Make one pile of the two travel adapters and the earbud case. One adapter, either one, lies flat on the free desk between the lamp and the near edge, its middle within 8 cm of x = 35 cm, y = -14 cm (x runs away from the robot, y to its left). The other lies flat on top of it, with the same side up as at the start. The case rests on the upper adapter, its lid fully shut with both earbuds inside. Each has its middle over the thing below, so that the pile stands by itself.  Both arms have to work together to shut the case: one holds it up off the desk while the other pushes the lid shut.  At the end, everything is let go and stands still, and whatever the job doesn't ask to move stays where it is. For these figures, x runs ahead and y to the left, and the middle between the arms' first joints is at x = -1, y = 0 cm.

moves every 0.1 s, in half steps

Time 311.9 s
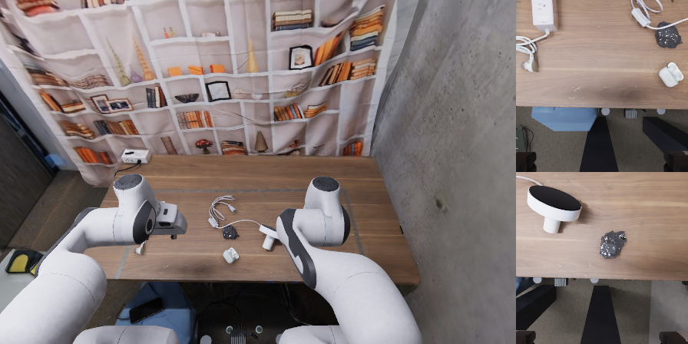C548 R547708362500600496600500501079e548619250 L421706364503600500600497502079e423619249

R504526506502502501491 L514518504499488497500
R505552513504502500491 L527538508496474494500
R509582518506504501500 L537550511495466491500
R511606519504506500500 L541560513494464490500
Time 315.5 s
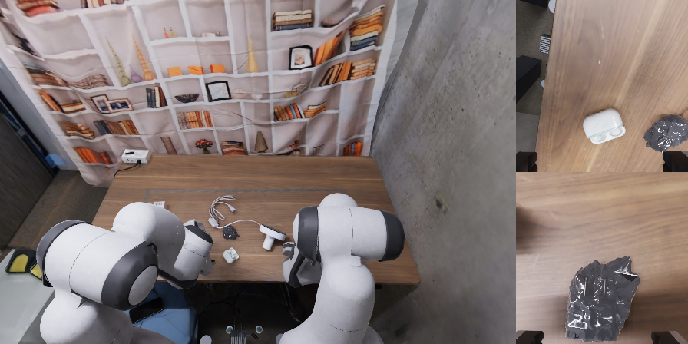C548 R553769378502598517599500486069e549624323 L458754375539590522467492594078e432617304

L543574522491452491500
L533560520494466495500
L529556518493472497500
L525550516495476497500
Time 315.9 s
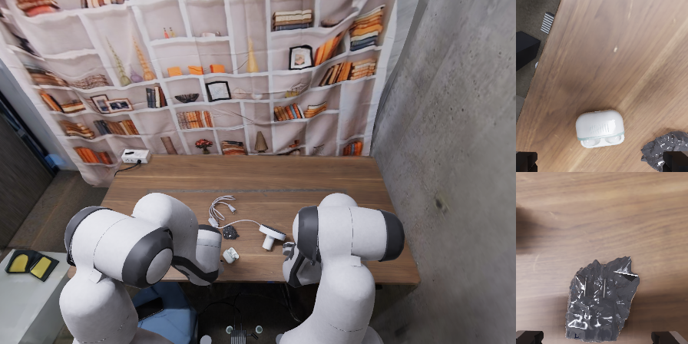C548 R553769378502598517599500486069e549624323 L463761377539588526449497586078e436621314

L522546515495478497500
L521542512496482498500
L515534511497486501500
L511530510497490501500
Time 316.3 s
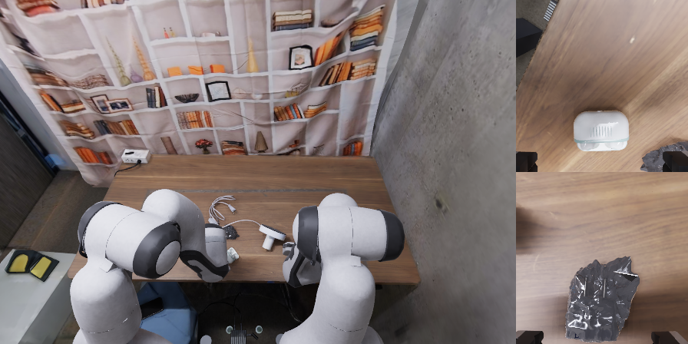C548 R553769378502598517599500486069e549624323 L466765378538588528442500581078e438624320

L508528511499494502500
L509528509
L509528509499496502500
L510528507
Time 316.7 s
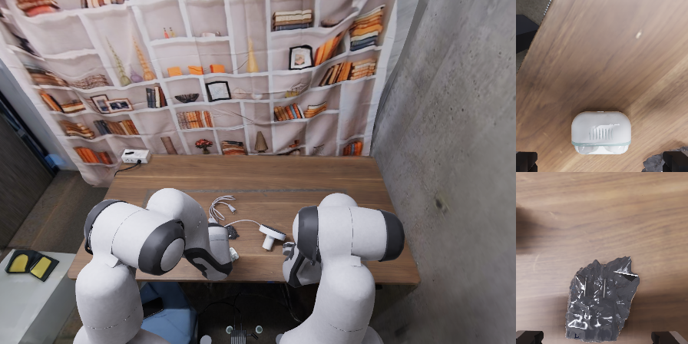C548 R553769378502598517599500486069e549624323 L467768379538588528440500580078e439625322

L508524506
L504520506
L500516504
L500512504
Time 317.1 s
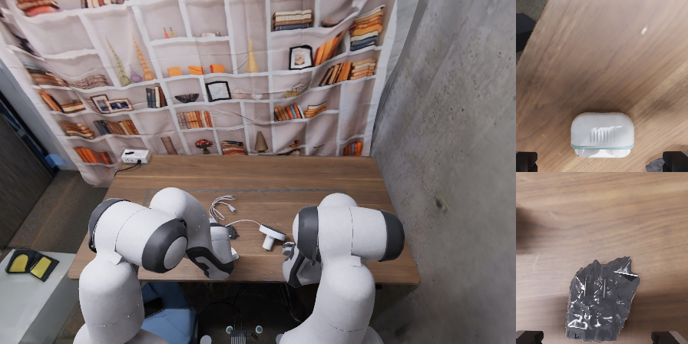C548 R553769378502598517599500486069e549624323 L468769379538588528439501579078e440627323

L498512504
L501512503
L499510502
L499508502
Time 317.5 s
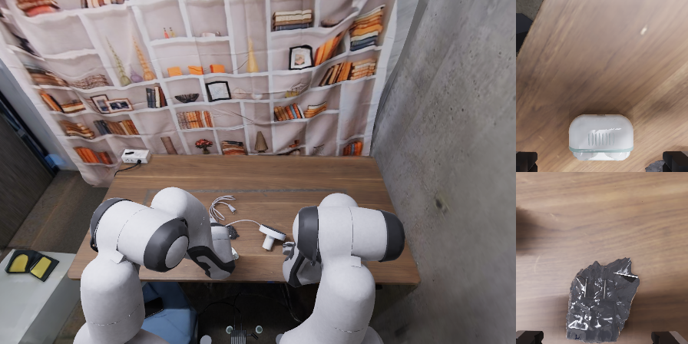C548 R553769378502598518599500486069e549623323 L468770380538588528439500579078e440627324

L499506502
hold
hold
hold
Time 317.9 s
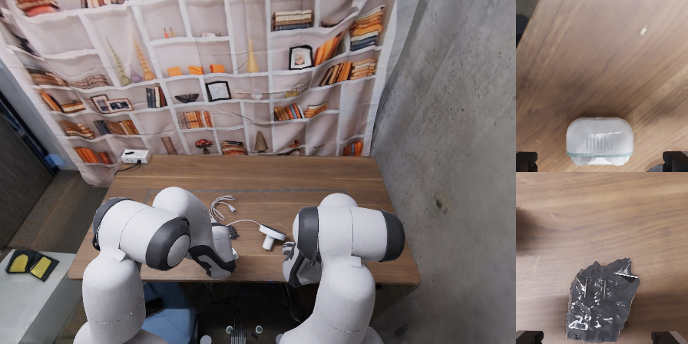C548 R553769378502598518599500486069e549623323 L468771380537588528439500579078e441628325

hold
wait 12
R496520505 L507514503
R494534508 L512528508
R494538508500502500500 L512530508
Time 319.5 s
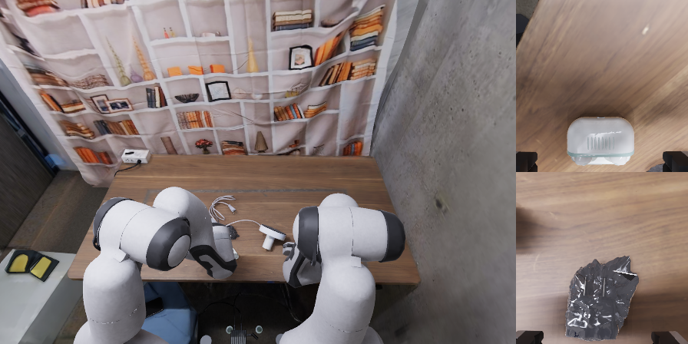C548 R553769377502598517599500486069e549624323 L468771380537588529439500579078e441628325

R495548511 L514540513
R495554515 L513544515
R495556520 L515546516
R496552522 L513540515
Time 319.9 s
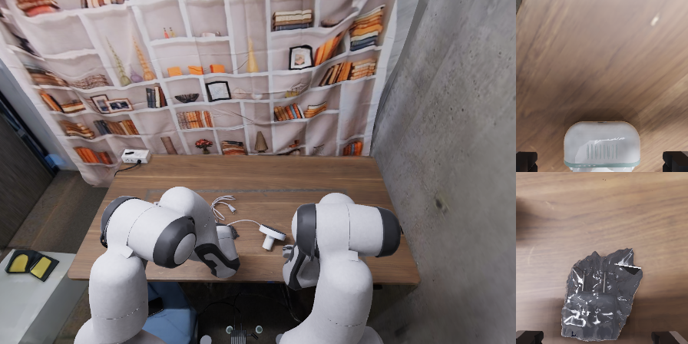C548 R553773376502599517599500487069e549626327 L470774381536589529439499579078e443631328

R495550524 L511538514
R494546526 L509534513
R494542526 L508530511
R495540524 L508528511
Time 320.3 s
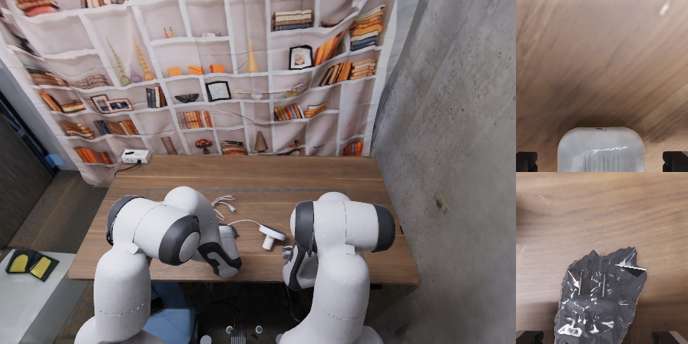C548 R553776377502599517599500487069e548628330 L471777381536589529439499579078e445633330

R493538523 L508528511
R493536523 L508526511
R494536522 L509526509
R492534521 L507524508
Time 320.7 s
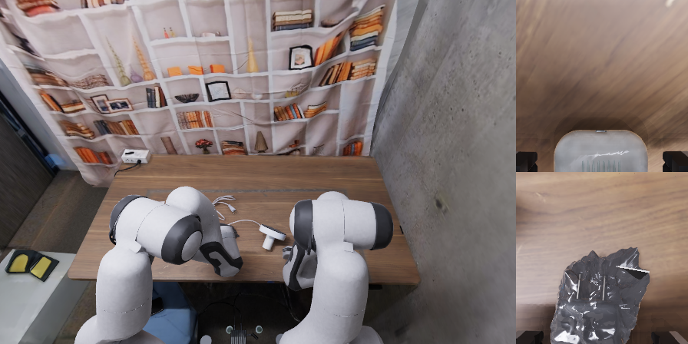C548 R553777377502599517599500487069e548630332 L471778382536589529439499579078e445634331

R492532521 L506522507
R492530521 L506520507
R492528521 L504518506
R492526521501504498495 L504516506501500498495
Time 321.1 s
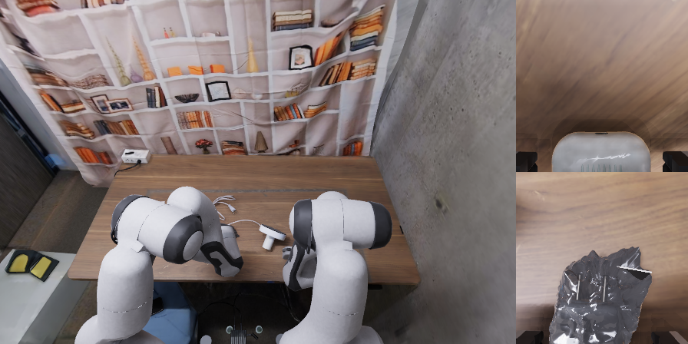C548 R553778378502599517599500487068e548630333 L472779382536589529439500579077e446635332

R493526519501504498495 L502514505501500498495
R495526515500504500495 L503510504500500500495
R496524509500502500495 L504506502500500500495
R501518503500502500495 L502502501500500500495
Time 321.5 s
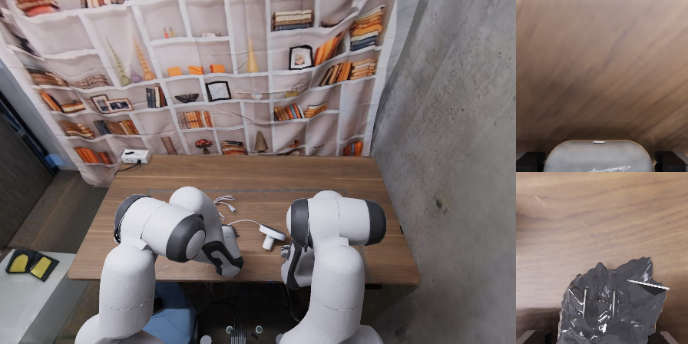C548 R552781380502598517599500486054e547633336 L472781383537588529439500579064e447636333

R503508499498500499495 L500498500500500500495
R504500497500500500495 L498496499500500500495
R501492498500500500495 L498496499500500500495
R501490498500500500495 L498496499500500500495
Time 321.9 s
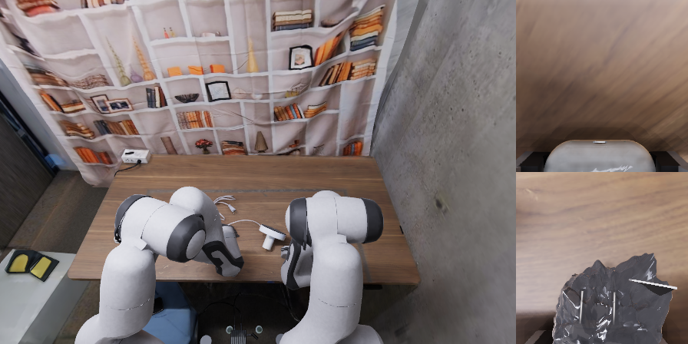C548 R552782380502599517599500485045e547634338 L472781383537588529439500579060e447636333

R501490498500500500495 L498496499500500500495
R501490498500500500495 L498496499500500500495
R501490498500500500495 L498496499500500500508
R501490498500500500495
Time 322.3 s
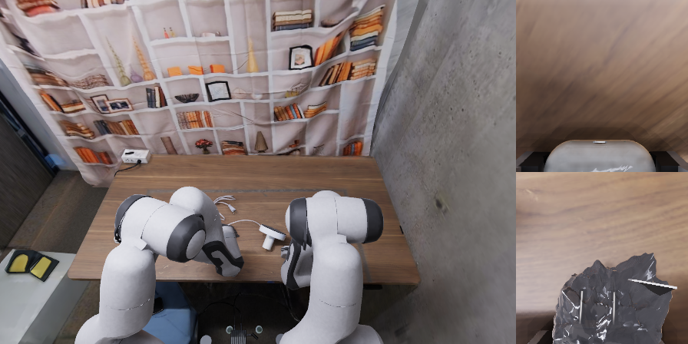C548 R552782380502598517599500485042e547634338 L472781383537588529439500579060e447636333

R502490496500500500495
R502492496500500500508
R501494494
R502498492
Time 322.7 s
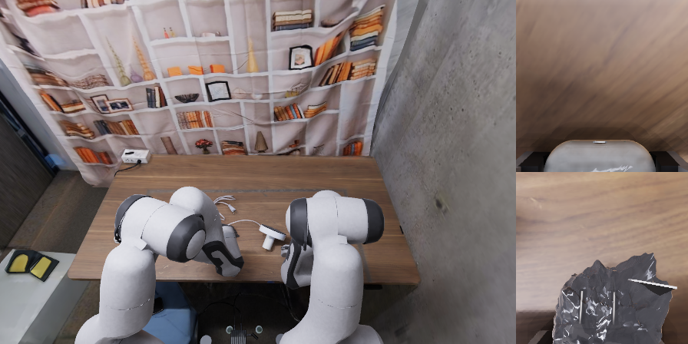C548 R552781381502598518599500485043e547634337 L472781383537588529439500579060e447636333

R502498490
R502500492
R503500495
hold
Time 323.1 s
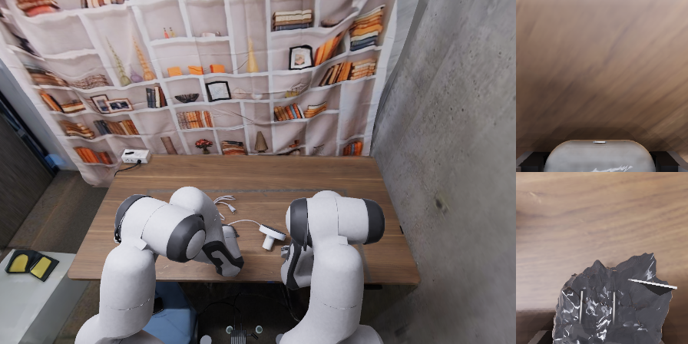C548 R552781380502598517599500485043e547633337 L472781383537588529439500579060e447636333

hold
hold
hold
hold
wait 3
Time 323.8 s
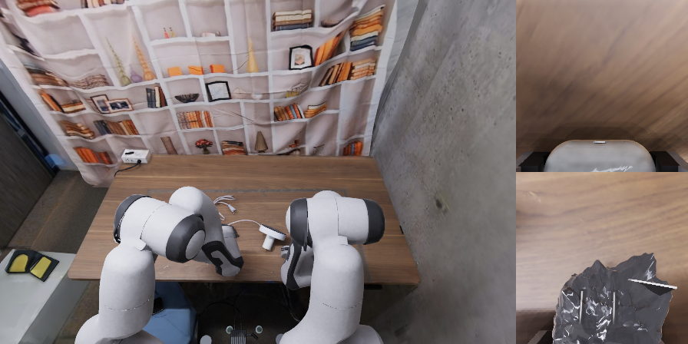C548 R552781380502598517599500485043e547633336 L472781383537588529439500579060e446635333

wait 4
R496480498 L500476500
R494458495 L496450498
R482446491 L478430499
R469438485 L460416496
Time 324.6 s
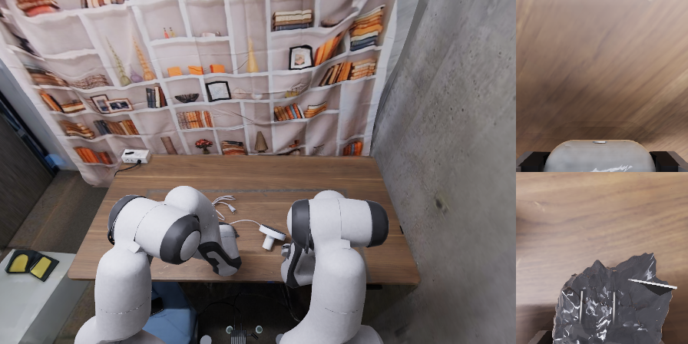C548 R552777380502598517599500484043e547630333 L470776384536589528440499580060e444632330

R456440481 L445414494
R441448479 L429424491502506492500
R433456477 L422436487503514488500
R429462477 L421444485503520484500
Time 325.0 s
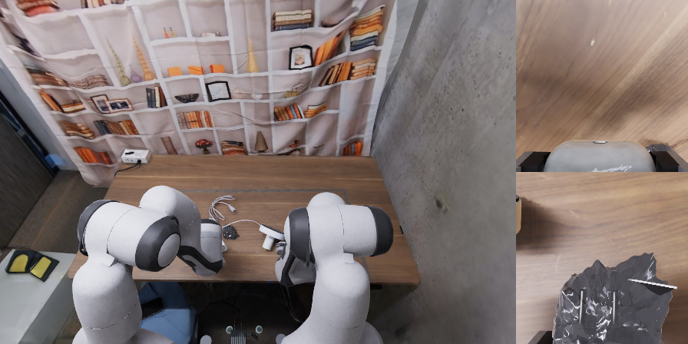C548 R545770378502598517599500486043e544624324 L459765385538588528444498583060e435625321

R444474482 L446462483502516486500
R437484484 L445464485503520484500
R428492484 L443466489504524482500
R424496484 L442466492502526481500
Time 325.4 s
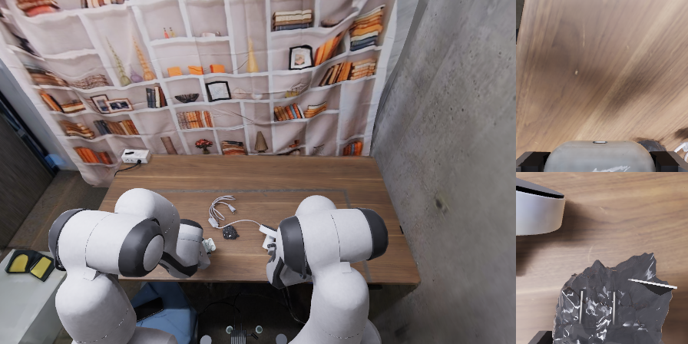C548 R537767376502598517599500487043e539622319 L449760383547585524455500589060e428620315

R416506482 L429462495503526479500
R415512484 L425460495506528478500
R427516486 L433462497506526478500
R439526489 L431460496508528479500
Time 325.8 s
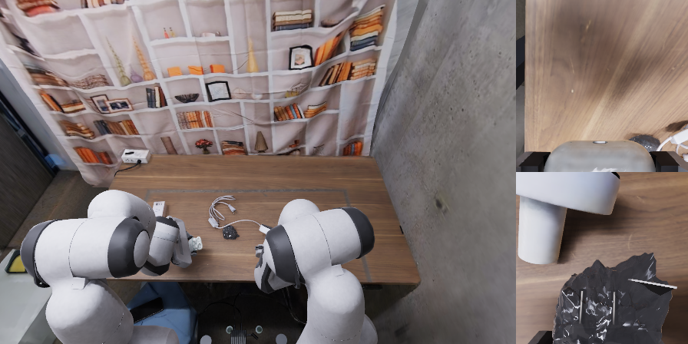C548 R525767374501598517599501488043e533622317 L437755382557580518468502595060e422618310

R451536492 L432462499507530481500
R458542496 L436464501509528482500
R468540503 L456474508508518488500
R468542507 L465478514507514490500
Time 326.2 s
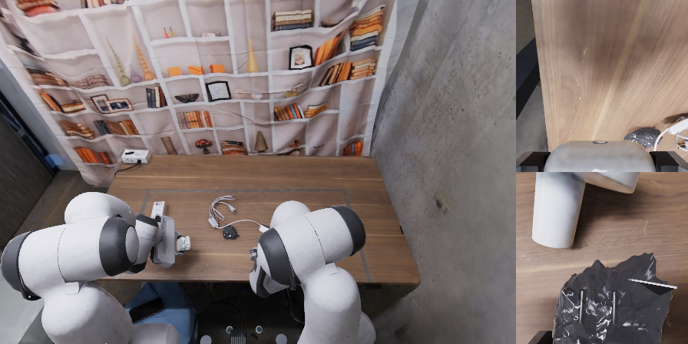C548 R521770371502599516599500487043e529623318 L427750380564575512479502598060e418617308

R470544512 L472482513506514492500
R470544512 L472482513505514489500
R472544513 L469482514507512490500
R473540514 L471486515506510492500
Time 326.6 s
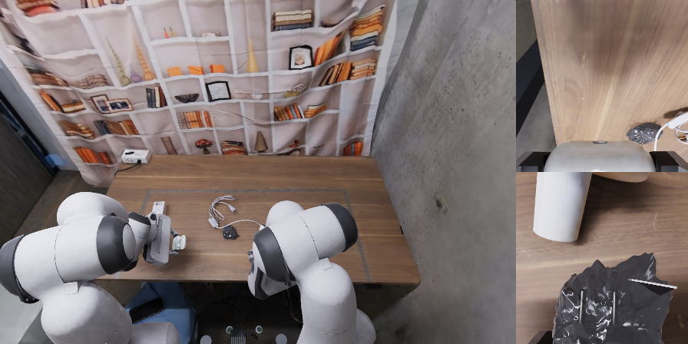C548 R519772371502599516599500487043e527625320 L423748380567573509485501599060e417617307

R478538514 L475490515505508494500
R480538515 L478490514503508493500
R482538514 L481492513503508493500
R482540514 L478492514503508495500
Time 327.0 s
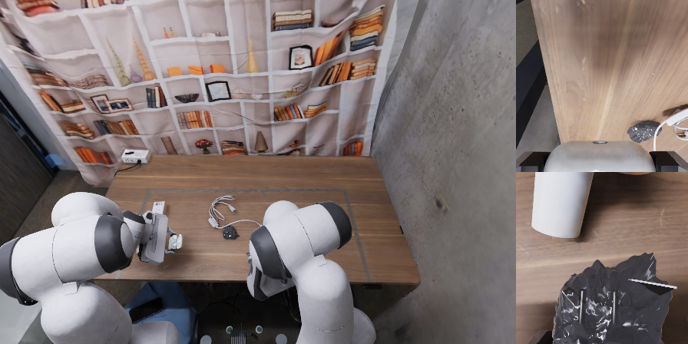C548 R518775371502599516599500487043e525627322 L420747380569572508488501599060e416617307

R484538515 L480494515504506495500
R484534515 L484496515504506495500
R486530516 L491498514503504495500
R487526514 L494500513503504495500
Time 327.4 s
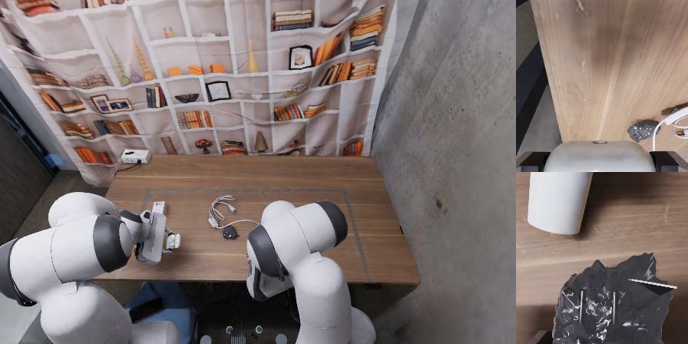C548 R518776371503599516599499487043e524628324 L419746380569572507489500599060e415617307

R487522514504504502500 L496502514
R485522513504504502500 L494502513
R485522513 L494504513
R489522510 L495506511
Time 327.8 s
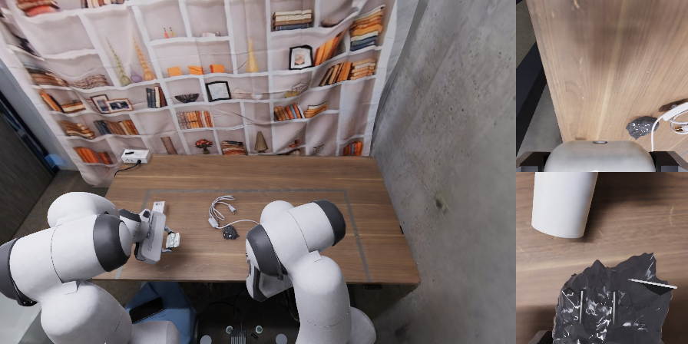C548 R517777372502599517599500486043e523629325 L418745381570571508490499599060e415617307

R494520508 L497508507
R498514504 L500508504
R501504503 L502504501
hold
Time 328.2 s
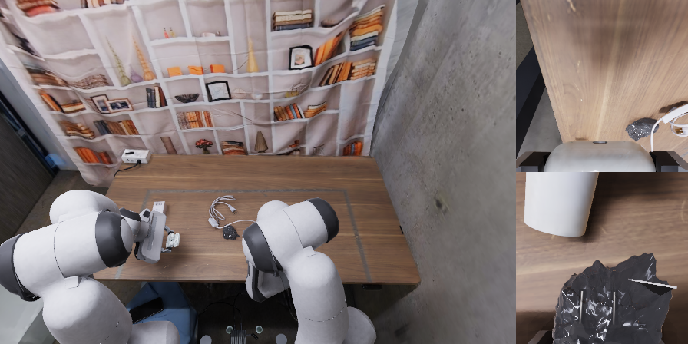C548 R516780373503598517599500486043e521632328 L418746382571570507491500600060e414618309

R500492500
R501492498 L503496499
R499492497 L503496499
R499492497 L503496499
R499492497 L503496499
R499492497 L503496499
R499492497 L503496499
R500492496 L503496499
R502494496 L503496499
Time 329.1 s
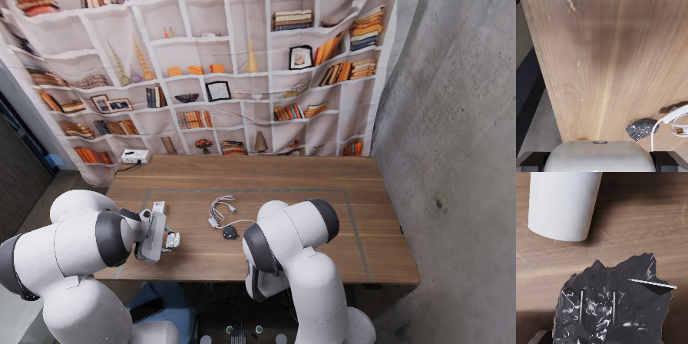C548 R516780373502598518599500486043e521632327 L418747382571570507491500600060e414618310

R503496495 L503496499
R503498493 L503496499
R504498491 L503496499
R503500493
